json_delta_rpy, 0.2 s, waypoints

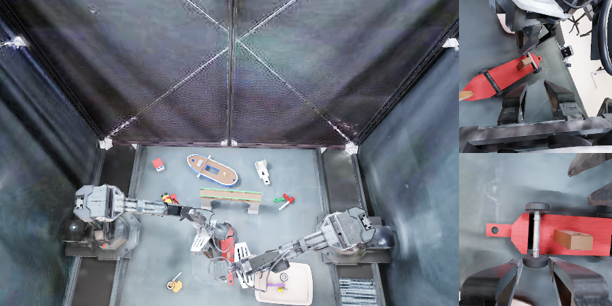R -111 -43 49, 7 24 -97, 98 17 12, 29. L -79 50 76, -57 -43 -70, -82 36 45, 37. Camera -222 6 1251, 44 0 -90, 2 -100 1

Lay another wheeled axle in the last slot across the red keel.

{"right": {"position": {"x": -2.7, "y": -5.8, "z": -6.1}, "rotation": {"roll": -0.7, "pitch": -0.2, "yaw": 0.3}, "grip": 0.00}, "left": {"position": {"x": 0.0, "y": -0.2, "z": 0.1}, "rotation": {"roll": -0.1, "pitch": -0.1, "yaw": 0.0}, "grip": 0.56}}
